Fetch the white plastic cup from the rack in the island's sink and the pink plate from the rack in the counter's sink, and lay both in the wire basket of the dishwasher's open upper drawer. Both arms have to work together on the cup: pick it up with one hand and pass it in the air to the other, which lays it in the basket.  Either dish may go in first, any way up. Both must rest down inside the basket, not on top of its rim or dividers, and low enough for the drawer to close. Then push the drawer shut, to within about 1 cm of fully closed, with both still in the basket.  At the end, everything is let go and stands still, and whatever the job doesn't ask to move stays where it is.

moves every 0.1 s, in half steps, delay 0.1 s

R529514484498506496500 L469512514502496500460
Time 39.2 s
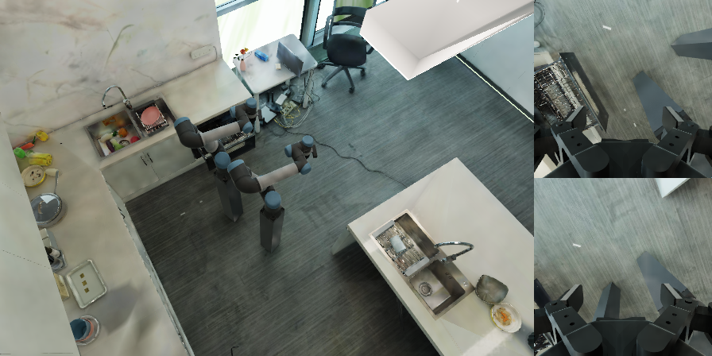C563 R567999558497600500513501401085 L472999635495600497512498401085

R556530469496512494500 L438526526506492500460
R602554442495522490500 L387546547510486501460
R637576422493528486500 L346564563512480503460
R664590406491534483500 L315576575514476503460
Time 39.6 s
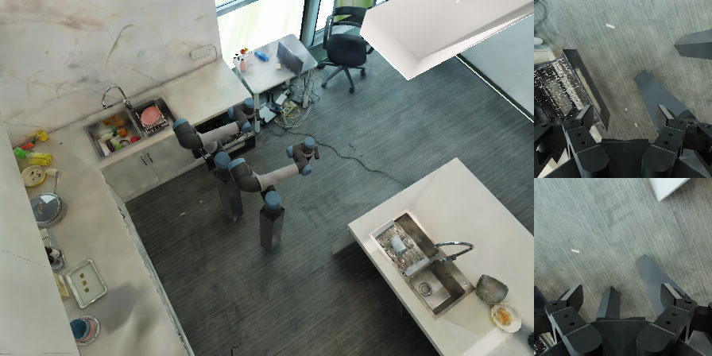C563 R576999554501600499507499400085 L464999639496600500516500401056

R679600395491538481500 L297582581516474503474
R687604389491540479500 L286586585518474503485
R689606388491540479500 L282588585518474503487
R691606386491540479500 L280590584518474503500
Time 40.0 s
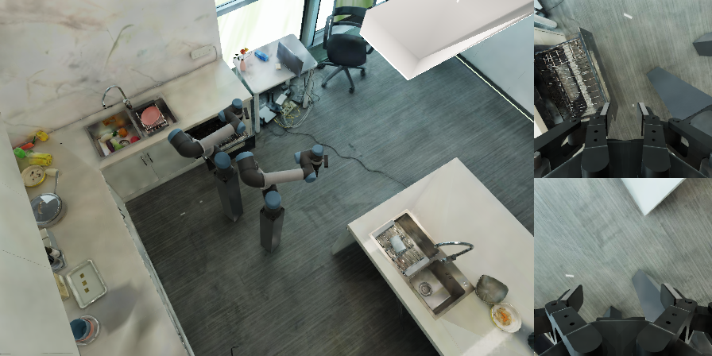C563 R598999542509600495491496400085 L440999650495600506527507404030

R689608386489542479500 L278590584518472503500
R689608386489542479500 L278590584516472503500
R689608386489542481500 L278590582516472503500
R689608386491542481500 L278592582516472503500
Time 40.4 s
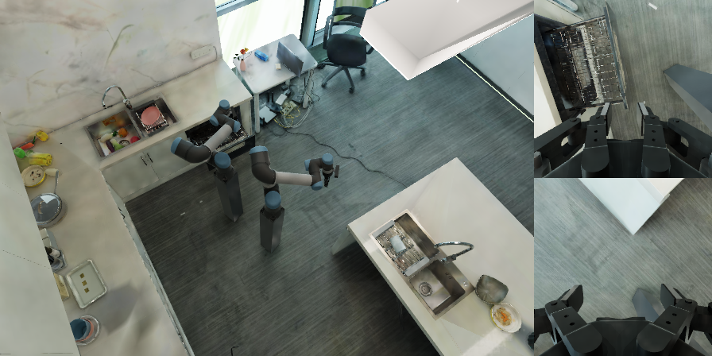C563 R622999529517598489474494404085 L414999661493599513537515408030

R689608386491542479500 L276592582516472505500
R691608386491542479500 L276592582516472505500
R691608386491542479500 L277592580516472505500
R691608386489542479500 L277592580516472503500
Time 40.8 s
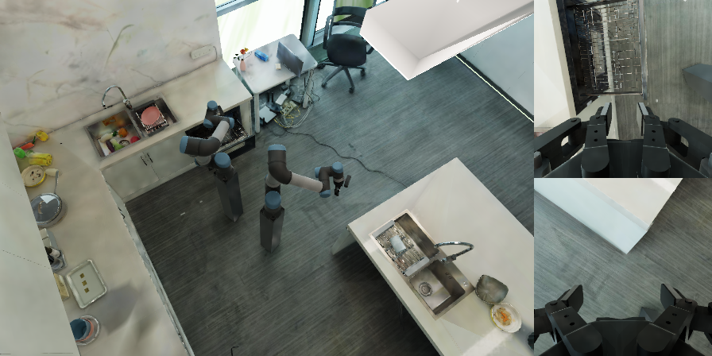C563 R645999516522596482457493410085 L388999672490598519548522415030

R691608388489542479500 L278592582518474503500
R691606388489540479500 L278592582518474503500
R691606388491540479500 L278592584518474503500
R691608388491540479500 L280592584518472503500
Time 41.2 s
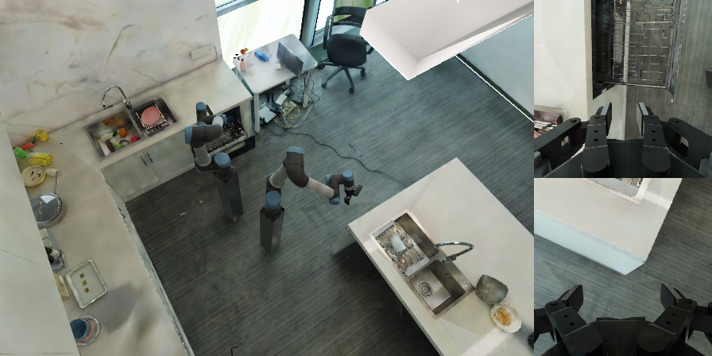C563 R668999503527593474442494419085 L362999683486596525557528423030

R691608386491542479500 L280592584518472501500
R691608386491542479500 L280592584516472501500
R689608386491542479500 L280592584516472501500
R689608388489542479500 L280592582516472501500
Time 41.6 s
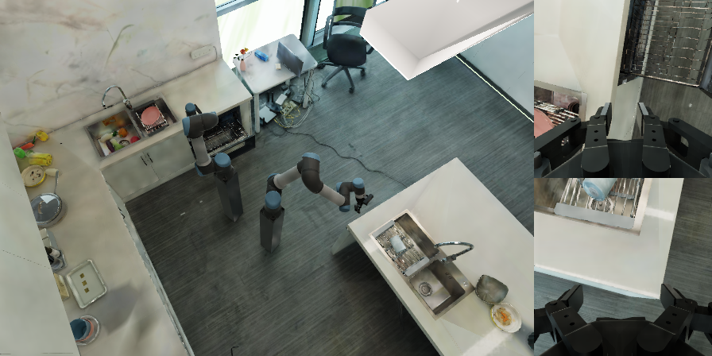C563 R689999491530590467430497428085 L339999692482594530564534431030

R689608388489542479500 L280592582518474503500
R689608388489542479500 L282592583518474503500
R689608388491542477500 L282592585518474503500
R687610387491542477500 L282592585518472503500
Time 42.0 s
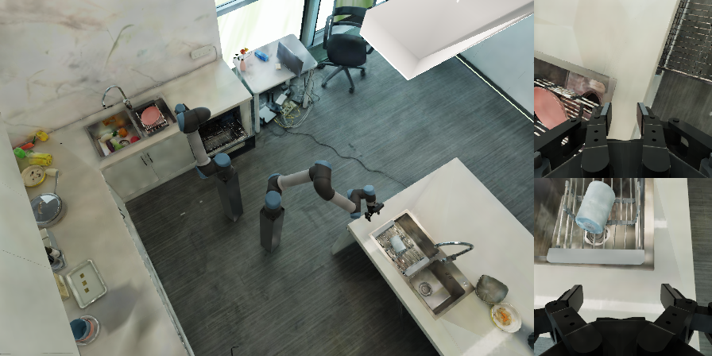C563 R716999477532584457418502443085 L309999704477591535572540443030

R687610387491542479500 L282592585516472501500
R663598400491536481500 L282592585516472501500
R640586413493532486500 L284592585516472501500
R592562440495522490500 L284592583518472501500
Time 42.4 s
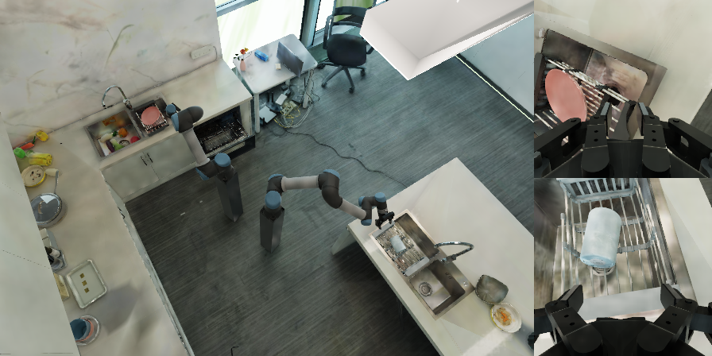C563 R738999464531580449410508457085 L283999716472588538577544454030

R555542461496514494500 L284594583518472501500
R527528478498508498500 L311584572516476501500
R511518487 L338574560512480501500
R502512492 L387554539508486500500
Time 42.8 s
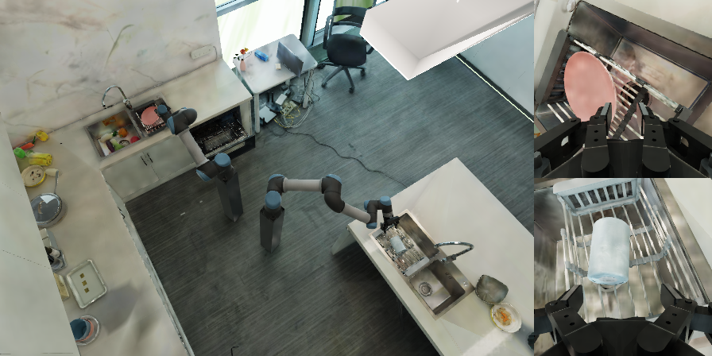C563 R745999460531578446408510462085 L258999726467585542581548466030

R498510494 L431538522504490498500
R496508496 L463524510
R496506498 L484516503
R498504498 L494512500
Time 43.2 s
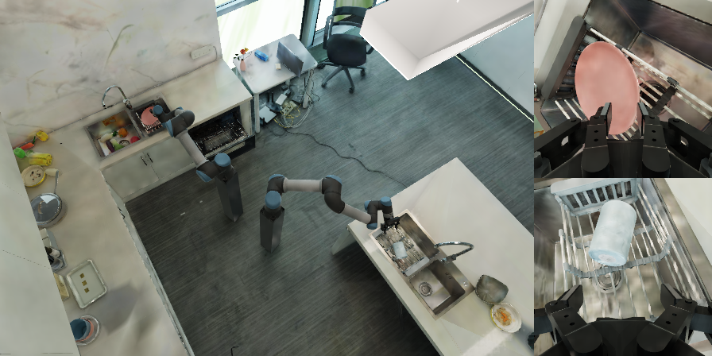C563 R745999459530578446408510463085 L250999729465584542582549471030

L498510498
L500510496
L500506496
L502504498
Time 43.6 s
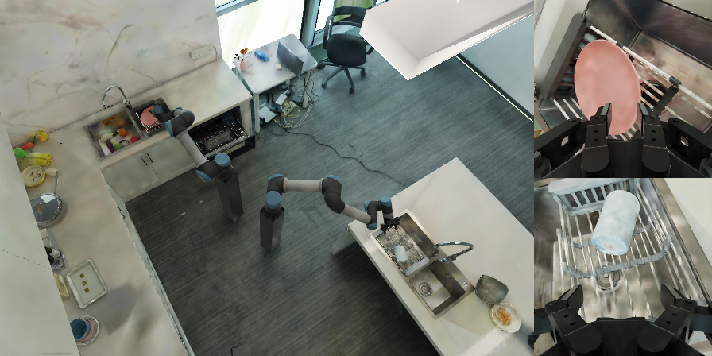C563 R745999459530578446408509463085 L249999729466584542583548471030

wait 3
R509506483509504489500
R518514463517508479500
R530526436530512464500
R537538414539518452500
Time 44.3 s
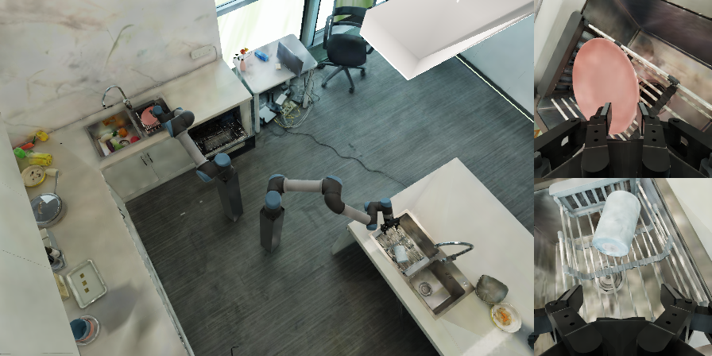C563 R746999457532579448408514464085 L249999728466584542583548471030

R544544401546520445500
R547548393548522441500 L500496502
R544544399546520445500 L498496502
R540538408541518448500 L498496500
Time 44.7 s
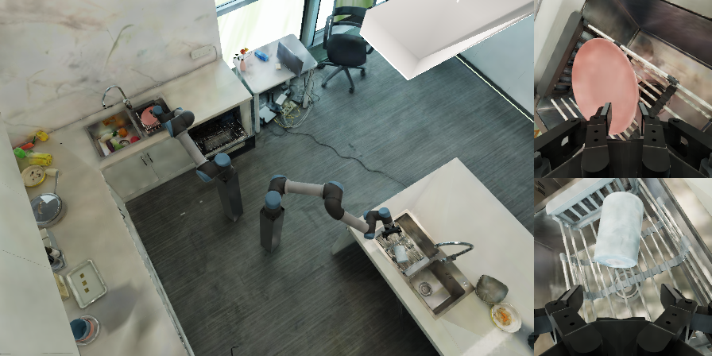C563 R752999445547578460412542478085 L250999729466584542583548471030

R528526434528514464500
R519518457517510477500
R511510477511506487500
R507506488504502494500
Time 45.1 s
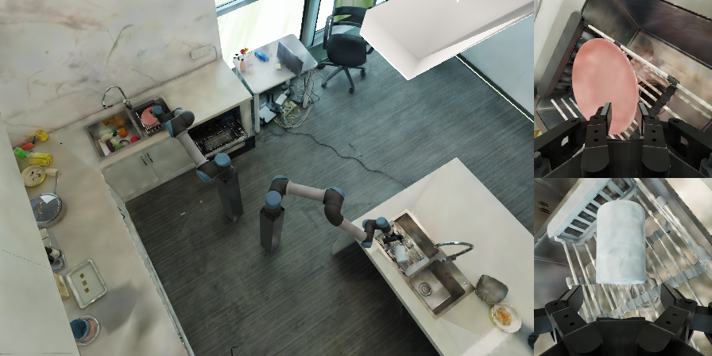C563 R755999437556575466418556489085 L250999729466584542583548471030

R502502494
hold
hold
hold
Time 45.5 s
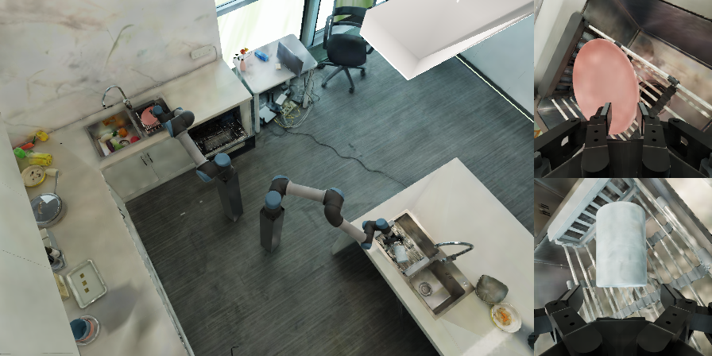C563 R755999436557575466419558489085 L249999728466584542583548471030

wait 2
R513514477 L503534510496496498500
R527528454 L507568518492492496500
R535538448 L504584524492492496500
R537544452 L502590526492492494500
R537546460 L496584526494496496500
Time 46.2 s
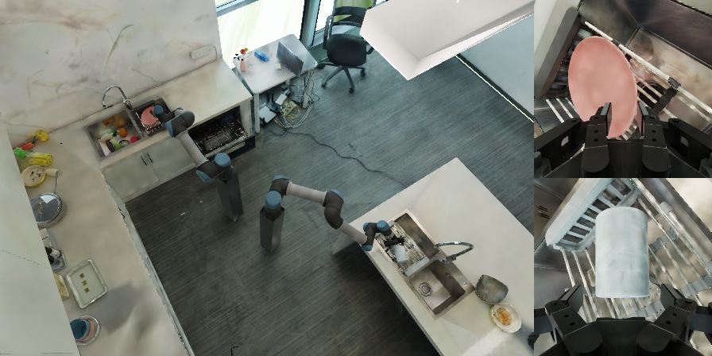C563 R759999431557575466419558489085 L249999731465585539584547472030

R536548470 L493576524
R536548474 L491570523
R535548478 L489568521
R525536484 L493554516
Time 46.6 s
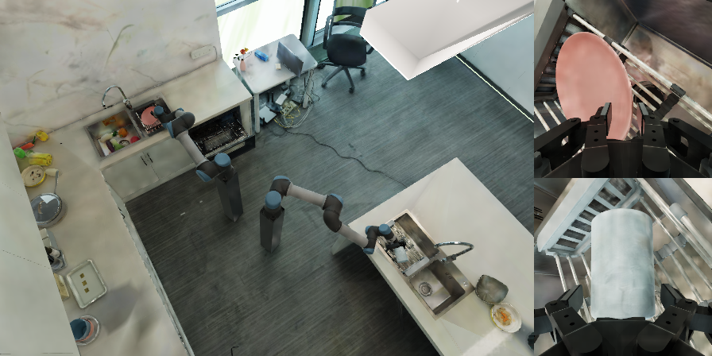C563 R763999428557575466419558489085 L248999734466586538585546472030

R517526489 L495540512
R506514494500500502460 L500530506498498498470
R502508498500500502460 L502522502498498498470
R500504500500500502460 L504518500498500498470
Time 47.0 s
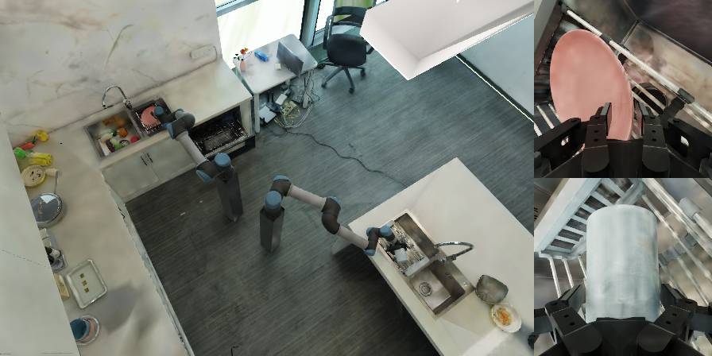C563 R765999426557575466419558489085 L247999735466586538585546473030

L506516500498500498471
R500504500500500502460 L506514500498500500485
R500502500500500502460 L504510500500500500494
R500502502500500500460 L504508498500500500494
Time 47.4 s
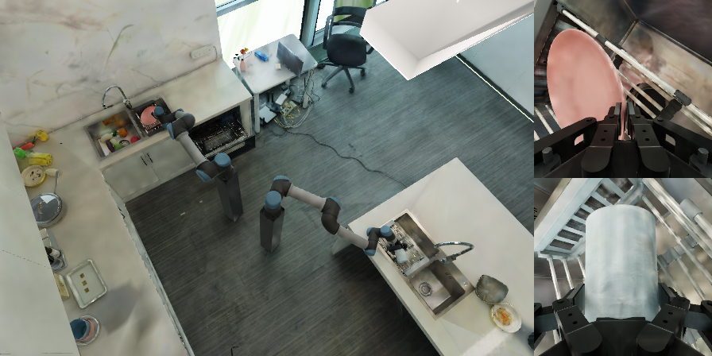C563 R765999426557575466419557489076 L247999735466586537585545473007

L502506498500500500494
L502504498
hold
hold
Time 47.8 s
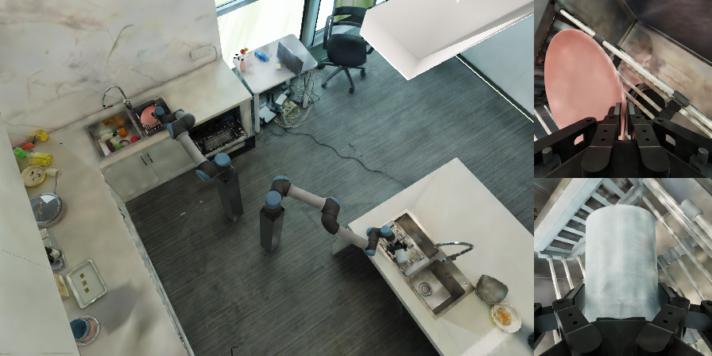C563 R765999426557575466419557489076 L247999735466586538585545473007

hold
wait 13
R485484509 L502474496502500502493
R471466518 L504450494504498506493
R451426541 L521402487505498510493
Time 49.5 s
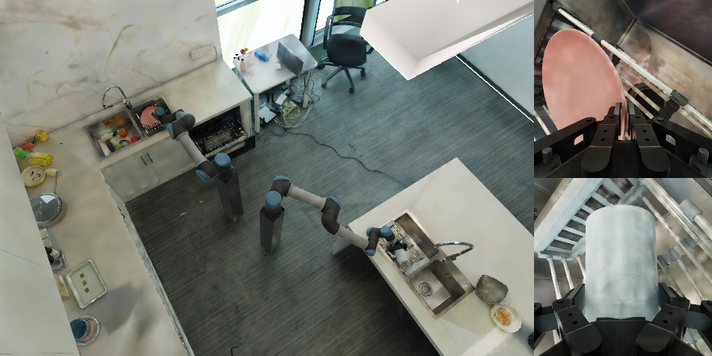C563 R764999426557575466419557489076 L248999735466586537585545473007

R438388564 L535356486507496512493
R428352594 L555316481507496514494
R421328615498498498490 L571288480507494514494
R407334642492488496490 L612306473503486512494
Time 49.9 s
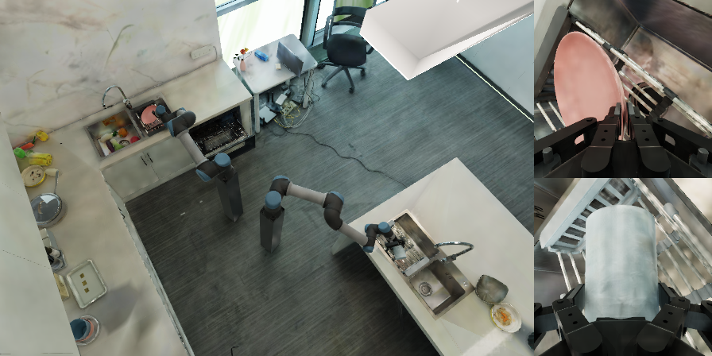C563 R757999434556576466418556489076 L253999732462584538583549475006

R398346664486478493490 L646332467501478510494
R386382683479464489490 L683380461496470506494
R378412697473452484490 L707420457494464504494
R371438706469444482490 L721450454492458500494
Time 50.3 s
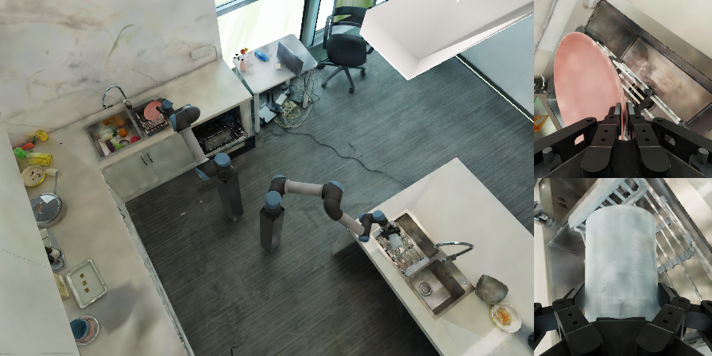C563 R747999450560573467420557480076 L268999729457583534584551480006

R367456710465438482490 L727468454490456499494
R365464712465434480490 L731478452490454497494
R362468714463434480490 L733484452488454497494
R362470714463432480490 L733486452488454497494
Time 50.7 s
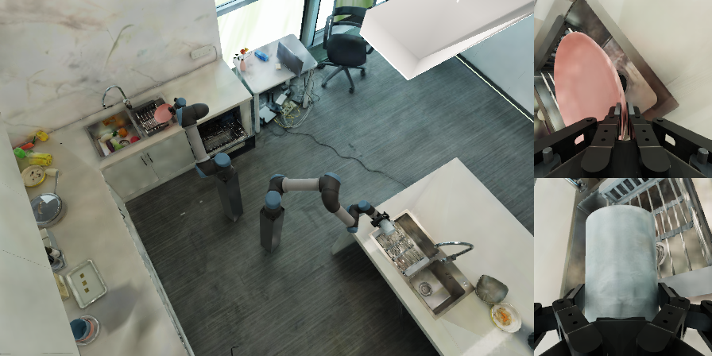C563 R731999475572565475432557454076 L296999723453586521587549493006

R362470716463432480490 L733488452488454497494
R362472716463432480490 L733488452488456497494
R362472716463432480490 L735490453490456497494
R362474714463434480490 L735496455490456497494
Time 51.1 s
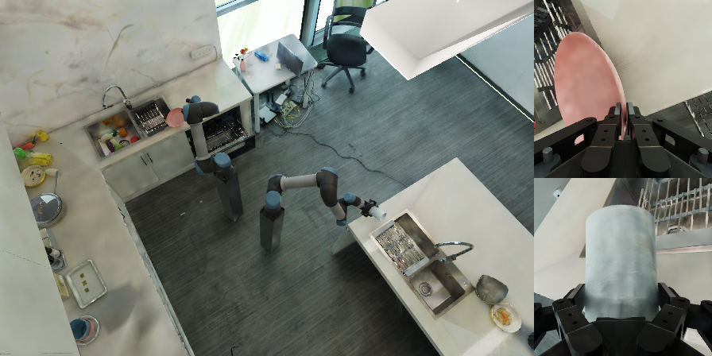C563 R715999500582556487453553429076 L325999717452587507588548507006

R360474714463434480490 L735504455490456497494
R359474712463434480490 L731526458490458497494
R355476711465434480490 L727546460490460497494
R351476709467434478490 L706584467492466498494
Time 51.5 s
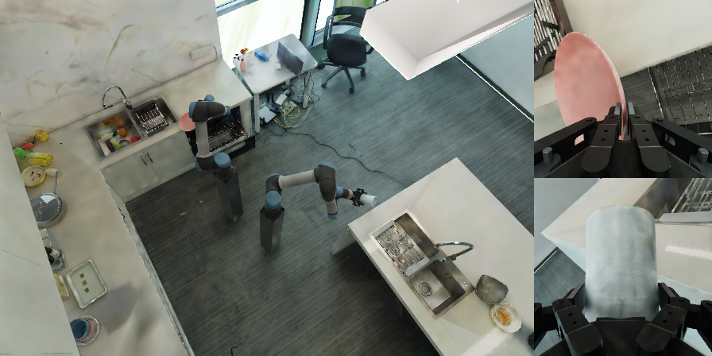C563 R698999526587549502478543412076 L353999711453588493586547520006

R347478705469434478490 L686618474494472498494
R341480701471436478490 L653656484496480498494
R335484698473436478490 L627684492498488498494
R330488694475438478490 L600682498500494498494
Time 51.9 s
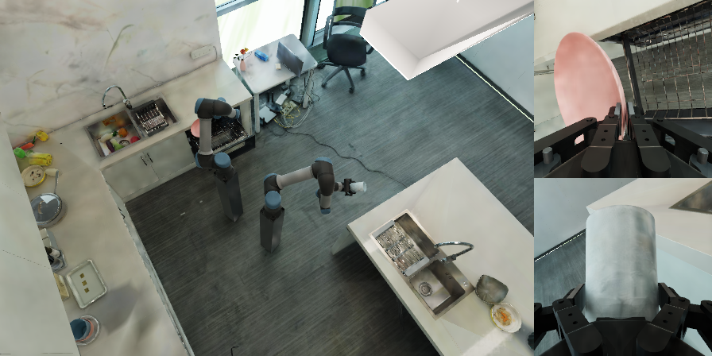C563 R678999553587543522510530405076 L378999707456588484583547530006

R326490690477438481490 L580670503
R365492642483454485490 L554622505
R404494596491468489490 L534578508
R442494555494482494490 L519540509
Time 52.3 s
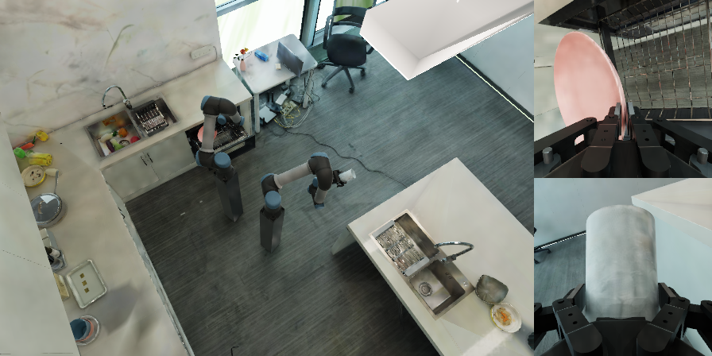C563 R660999573583540538533520408076 L387999706456588483583547530006

R468494528498490496490 L511518511
R483494515 L507504512
R491494509 L505500512
R494494506 L503496510
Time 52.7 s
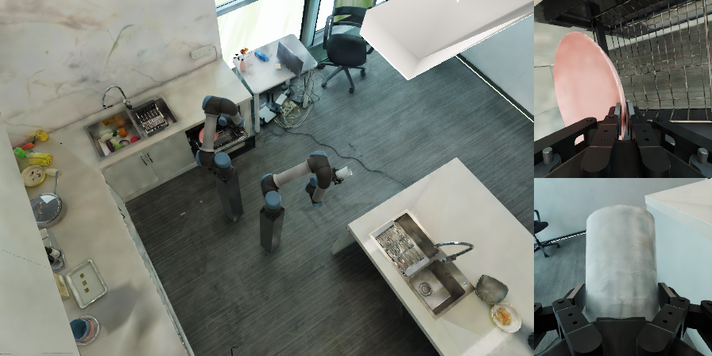C563 R657999576582539541537518409076 L388999706457588483583547530006

R498496502 L501496508
L500496504
L500496502
hold
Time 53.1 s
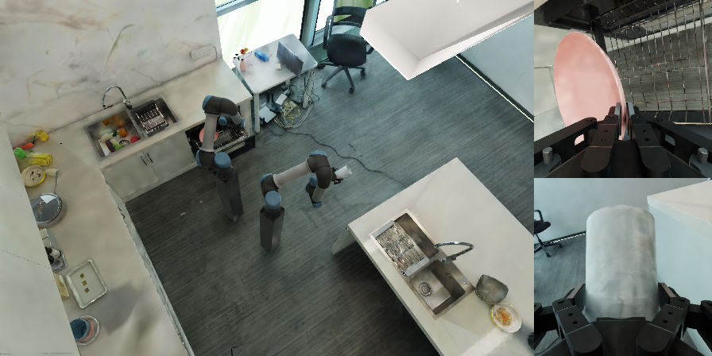C563 R656999577582539542537518409076 L388999707457589484583546531006

R504498498
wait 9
R453502541496486496490 L502540496
R409502582493474492490 L505578490
R362504618491460487490 L509632485500502500494
R331508642491452485490 L513672481
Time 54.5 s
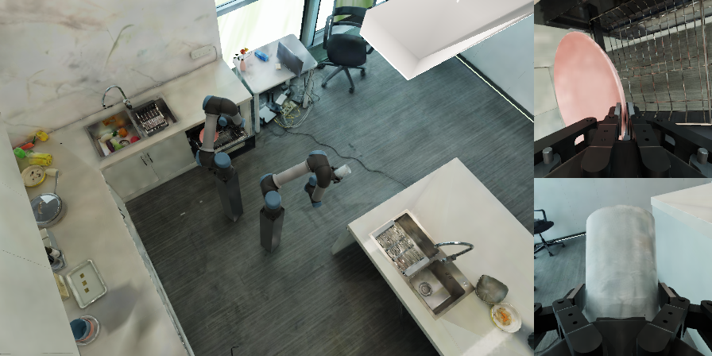C563 R651999582581537546543516411076 L388999706457589484583546531006

R310510650491448485490 L517700477500504498494
R298512652493448486490 L520716475
R290514649495448486490 L518716475
R285516645497448486490 L515710477500504496494
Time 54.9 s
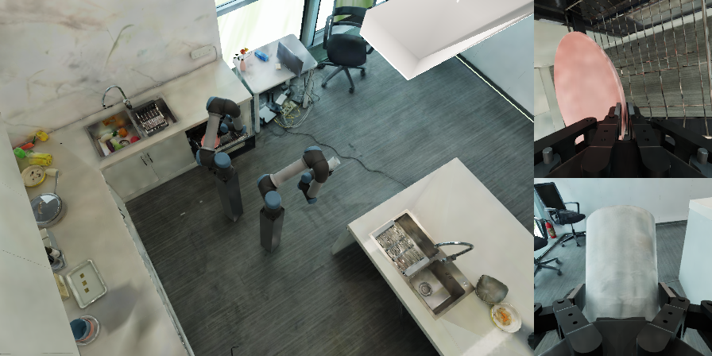C563 R632999598573534559559510420076 L390999704457589484584546530006

R281518639501450486490 L509686481
R277520632503450486490 L503662484
R272520626507452488490 L499628488
R270522620509452489490 L499600492
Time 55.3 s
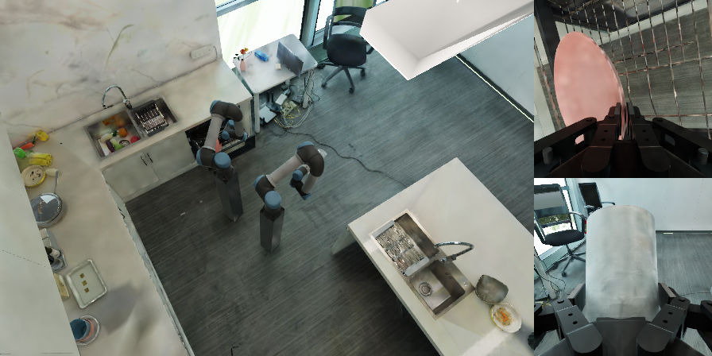C563 R607999615562530573575506434076 L391999702458589485585545529006

R266522614511454491490 L498578496
R265522610511454491490 L498564498
R265524606513456491490 L500546498500500500524
R263524603513456491490 L500530498500500500524
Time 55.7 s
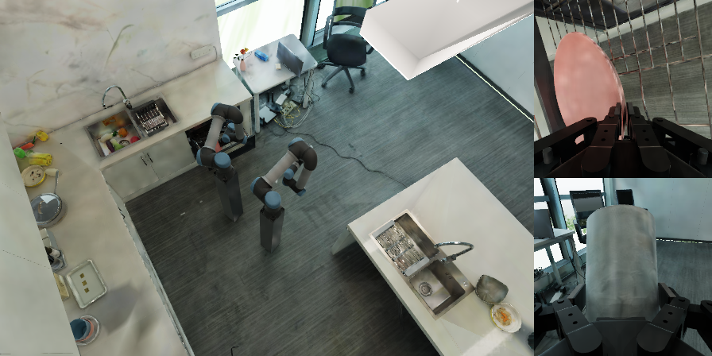C563 R577999631546524586587505452076 L391999702458590485585545528006

R263524601512458493490 L500518498500500500524
R263524601514458493490 L500512498500500500524
R263524599514458493490 L512482503500500500512
R263524599514456493490 L524454505
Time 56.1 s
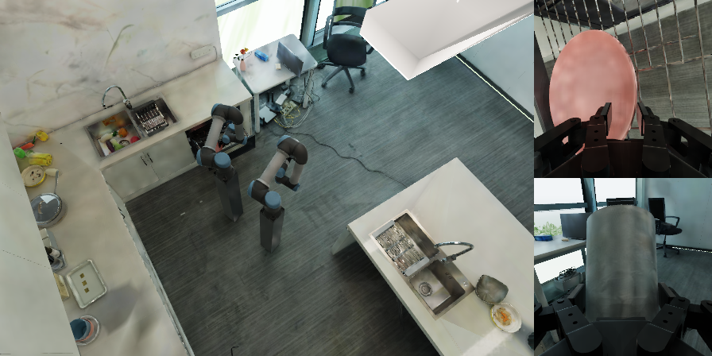C563 R553999642533518593594504466076 L391999702458590485585545528030

R261524599515456491490 L538406508
R261524599515456491490 L547366511
R290522587512462493490 L551324511
R317520573510468495490 L556296509
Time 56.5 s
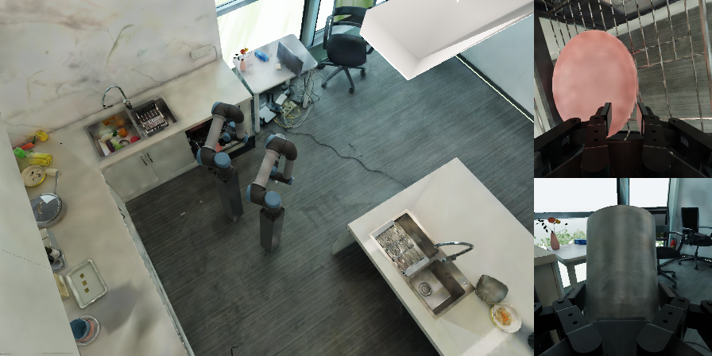C563 R522999656514510598599502486076 L395999703458589485585545528030

R371516548506478496490 L564280502502502498500
R416514529502486498490 L572272496502504496500
R451510515500492498490 L589276484503508490500
R474510504 L604280474503510486500
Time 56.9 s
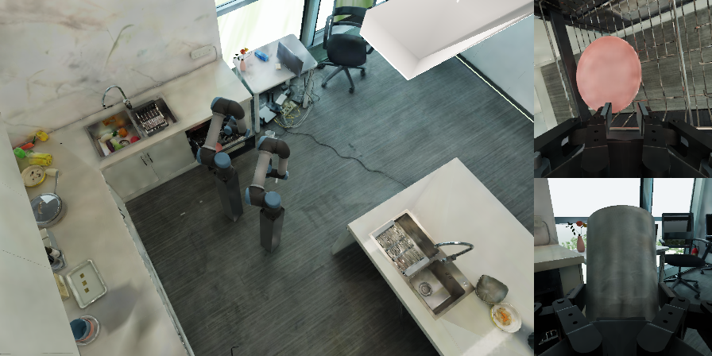C563 R508999662506507600600501494076 L403999703459590486586544528030

R486508501 L623292462501516480500
R490508499 L635300452501518476500
R494508498 L648310445502522472500
R496506498 L654316439504524470500
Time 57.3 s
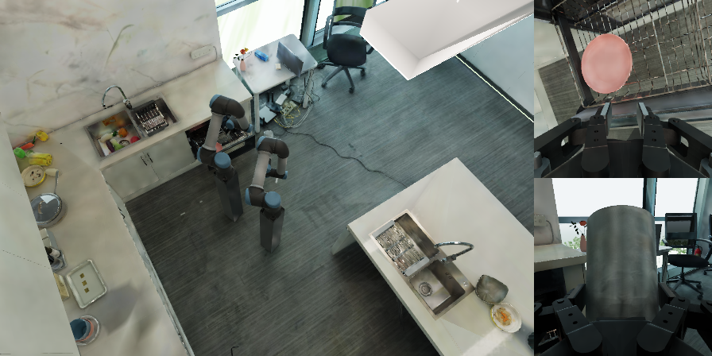C563 R506999663505507600600500495076 L418999699466593489591536522030

R498504498 L658320436504526468500
L660322434504526466500
L663324432504526466500
L663324432502526466500
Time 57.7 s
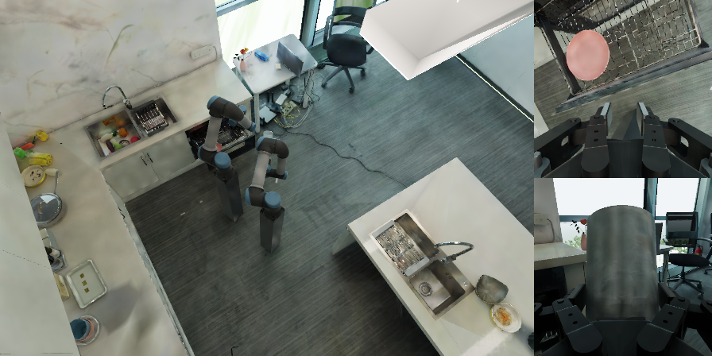C563 R505999663505507600600500495076 L435999693476597493596525514030

L665326430502526468500
L667330430502526468500
L677344427504524470500
L685356423504522472500
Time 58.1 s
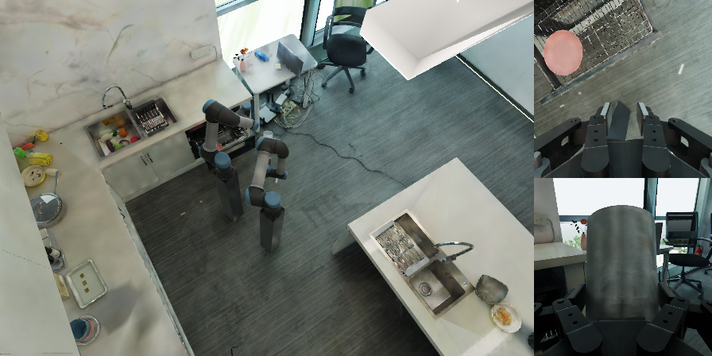C563 R505999662505507600600500495076 L457999684490599497599510503030

L699390420501516480500
L712420417501512486500
L693450426501506490500
L670472434500504494500
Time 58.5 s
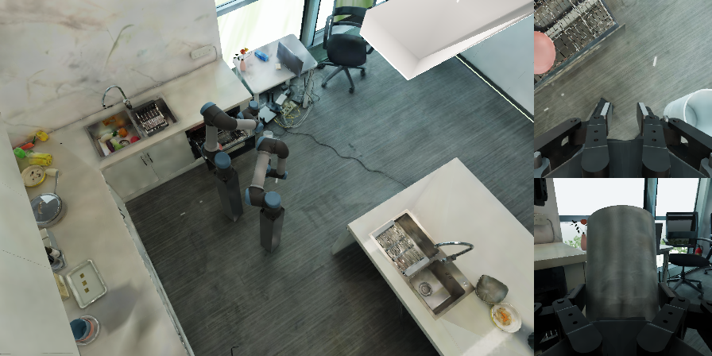C563 R505999662505507600600500495076 L478999676498600498600502497030

L621484453
L578492471
L543496483
L523498491
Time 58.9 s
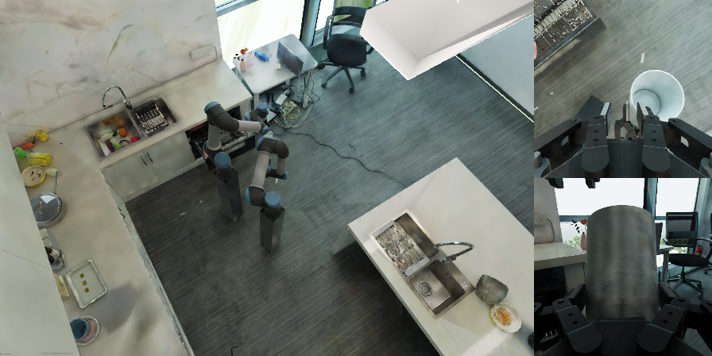C563 R506999662505507600600500495076 L494999670500600498600500495030

L510500495
L506500498
hold
hold
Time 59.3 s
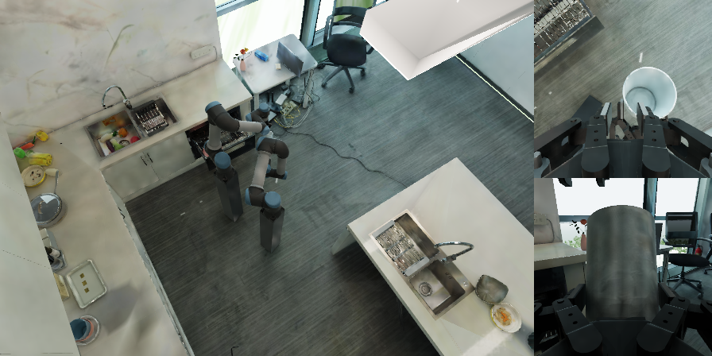C563 R506999662505507600600500495076 L496999669500600498600500495030

hold
L496500502
L496500502
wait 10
R504500504500486500490 L500500500500486500500
R505500508500472500490 L500500500500472500500
R507500514500460500490 L500524500500460500500
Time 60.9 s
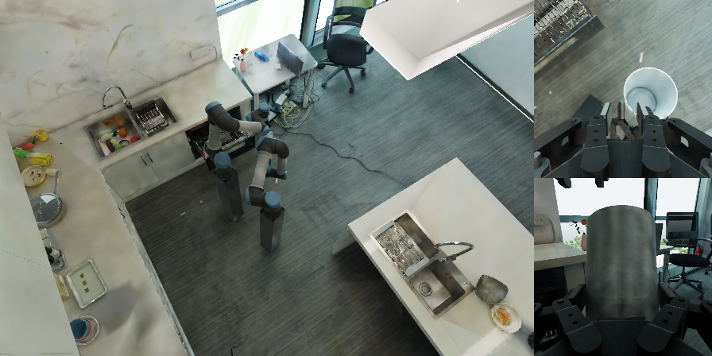C563 R506999663502507600600500498076 L496999669500600498600500498030

R509500517500452500490 L502548500500452500500
R509500517500454500490 L502570500500454500500
R507500514500458500490 L502586500500458500500
R505498510500470500490 L500580500500470500500
